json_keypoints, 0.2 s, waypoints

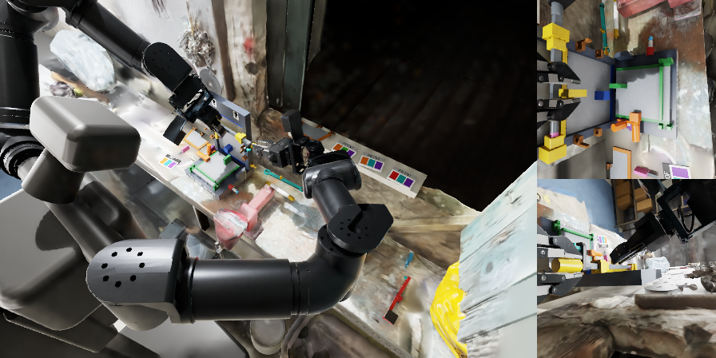R 483 -22 200, -4 94 -34, 99 0 -11, 18. L 458 132 191, 41 -1 -91, 0 100 -1, 19. Camera 12 -461 824, 48 41 -77, 65 -76 0
{"right": {"points": [486.9, -135.2, 241.0, 463.7, -22.2, 202.6, 501.5, -22.3, 198.3]}, "left": {"points": [409.6, 133.0, 301.0, 458.5, 151.9, 191.3, 458.5, 112.6, 191.5]}}

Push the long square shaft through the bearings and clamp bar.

{"right": {"points": [486.9, -135.2, 241.0, 472.0, -22.3, 201.7, 493.2, -22.3, 199.3]}, "left": {"points": [408.5, 133.5, 299.9, 457.7, 155.2, 190.5, 457.6, 112.0, 190.4]}}
